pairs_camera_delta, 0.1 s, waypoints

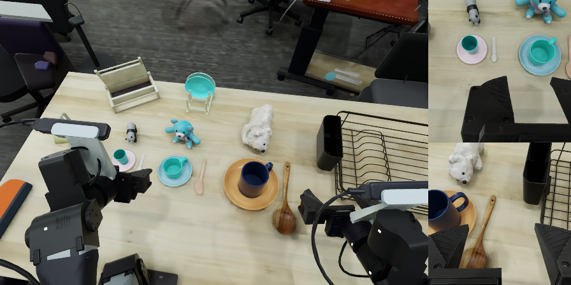R 275 114 583, -3 -48 88, 100 -4 2, 92. L -211 63 613, 10 -26 96, 99 12 -7, 60. Camera 758, 0 -51 -86

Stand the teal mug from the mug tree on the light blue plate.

done
